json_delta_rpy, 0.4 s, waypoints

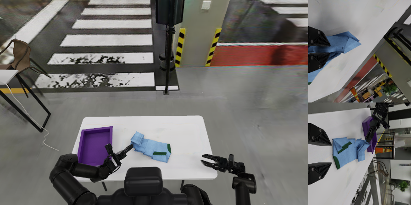R 330 -416 174, 44 85 -28, 89 -46 1, 34. L 482 122 86, 75 -52 -41, -8 -68 73, 12. Camera -105 -48 1313, 65 -2 -76, -2 -100 0

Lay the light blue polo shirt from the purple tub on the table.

{"left": {"position": {"x": 12.1, "y": 32.8, "z": -40.8}, "rotation": {"roll": -4.3, "pitch": 9.4, "yaw": 5.7}, "grip": 0.00}}
